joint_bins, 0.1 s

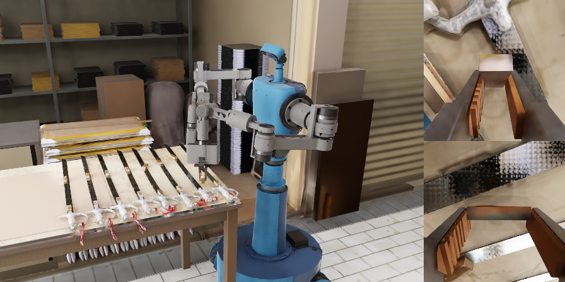R joints -1 77 -85 -95 -85 91, 396 -147 36, 11 6 -99, 32 94 9, 40. L joints -4 98 -54 -87 99 -124, 429 148 47, 6 15 -99, 89 -46 -2, 15. Camera 950 1673 806, -32 -88 -34, -94 35 0

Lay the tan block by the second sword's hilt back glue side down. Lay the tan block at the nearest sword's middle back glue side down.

124 128 115 111 125 136 130 127 120 127 118 121 129 42
